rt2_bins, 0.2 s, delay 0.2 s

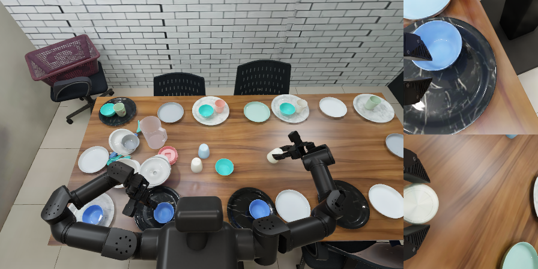R 535 -480 93, 38 44 -81, 67 -74 -10, 66. L 224 252 102, -9 -20 -97, 36 90 -22, 28. Camera -89 -24 1273, 55 0 -84, -1 -100 -1

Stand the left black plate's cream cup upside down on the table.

0 128 129 128 129 128 128 149 128 128 128 128 128 128 189
